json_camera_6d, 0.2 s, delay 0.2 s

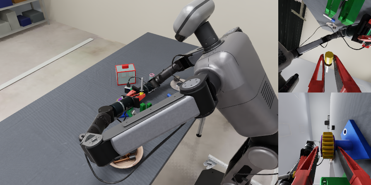R -67 47 1266, -70 44 -56, 0 79 62, 49. L 8 14 1114, 65 -35 68, -75 -13 65, 20. Camera 906, 0 -78 -63
{"right": {"position": [-0.067, 0.047, 1.266], "rotation": [-0.713, -0.433, 0.552, 0.002, 0.786, 0.619], "gripper": 0.049}, "left": {"position": [0.008, 0.014, 1.114], "rotation": [0.135, 0.929, 0.346, -0.748, -0.134, 0.650], "gripper": 0.020}}

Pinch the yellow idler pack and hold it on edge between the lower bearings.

{"right": {"position": [-0.069, 0.045, 1.266], "rotation": [-0.712, -0.437, 0.550, 0.000, 0.783, 0.622], "gripper": 0.046}, "left": {"position": [0.008, 0.014, 1.114], "rotation": [0.136, 0.928, 0.346, -0.747, -0.133, 0.651], "gripper": 0.000}}
